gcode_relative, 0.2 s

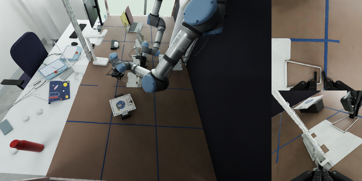R 350 200 18, 14 72 -68, 82 -47 -33, 0. L 588 294 15, -4 0 -100, 100 0 -4, 18. Camera 375 1096 1008, 2 -55 -84, -100 -3 0

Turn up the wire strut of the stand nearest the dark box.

T1 G91 G1 X0.0 Y0.0 Z0.0 A0.0 B0.0 C0.0 S0.0
T2 G91 G1 X-1.2 Y0.5 Z-1.8 A0.0 B0.0 C0.0 S18.3
